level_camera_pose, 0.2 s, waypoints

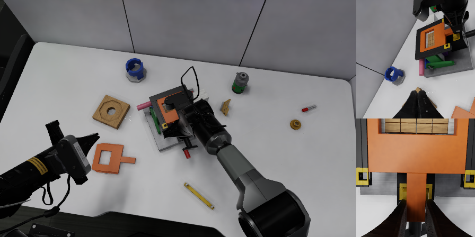R 20 762 283, -10 97 22, 92 1 38, 18. L -197 594 198, 51 55 67, 35 57 -74, 0. Camera 870, 0 92 38, 100 0 0
R505690321490597522592501538018 L451649300551555567535557426000

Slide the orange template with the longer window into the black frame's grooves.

R505690321490597522593501538000 L451649300551555566535557426000
